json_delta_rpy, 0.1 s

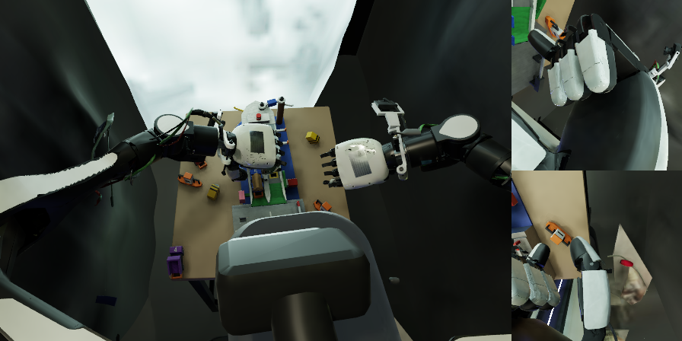R 367 -182 125, -25 0 -97, 5 -100 -1, 28, tips 43 100 66, 46 47 72, 22 75 5, 35 74 -9, 46 75 -28. L 404 23 101, -43 -14 -89, 10 -99 11, 33, tips 39 -103 73, 39 -44 75, 22 -73 14, 35 -74 -2, 50 -73 -16. Camera 22 43 765, 51 -3 -86, -4 -100 1

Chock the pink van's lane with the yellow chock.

{"right": {"grip": 0.33}, "left": {"position": {"x": -0.7, "y": 5.8, "z": 2.7}, "rotation": {"roll": -0.3, "pitch": -3.7, "yaw": -1.1}, "grip": 0.42}}
